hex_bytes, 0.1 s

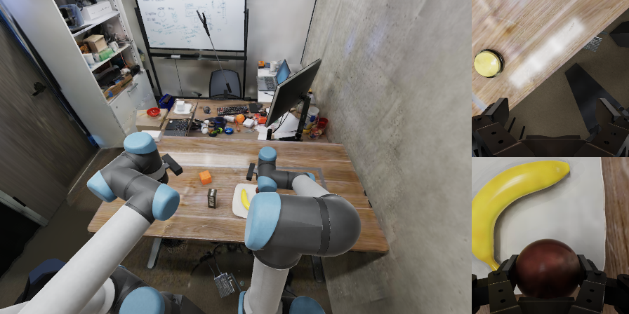R 139 896 578, 0 100 1, 25 -1 97, 53. L -264 662 393, -1 100 -1, 70 0 -71, 85. Camera 979, 0 74 68, 100 -1 0

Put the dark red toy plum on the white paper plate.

7F98027FF800800800D62800800800800800800003
